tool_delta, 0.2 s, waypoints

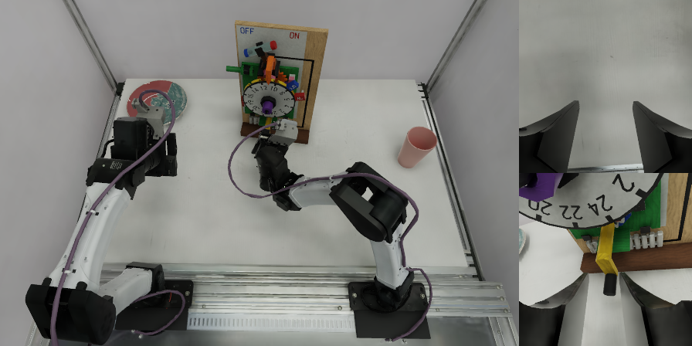R 15 816 588, 2 9 100, 95 30 -4, 36. L -260 757 459, 7 71 70, 100 0 -9, 59. Camera 962, -1 87 50, 100 1 0

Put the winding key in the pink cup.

R490492505486510470499 L500500501499500500501
